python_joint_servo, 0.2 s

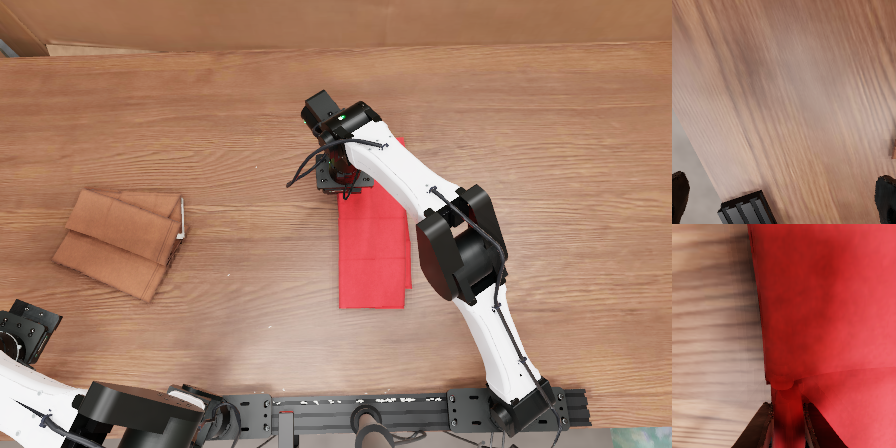R joints 33 140 121 -69 -1 32, 413 20 36, 5 5 -100, 3 -100 -5, 12. L joints 68 78 67 -69 0 -1, 97 489 169, 6 16 -99, 93 -36 0, 90. Camera 35 36 906, 33 0 -94, -2 -100 0
right.servo_j([0.575, 2.448, 2.110, -1.199, -0.023, 0.559])
right.gripper.move(0.012)
left.servo_j([1.183, 1.355, 1.164, -1.209, 0.005, -0.014])
left.gripper.move(0.090)

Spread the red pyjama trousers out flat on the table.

right.servo_j([0.461, 2.264, 2.056, -1.232, -0.192, 0.450])
right.gripper.move(0.000)
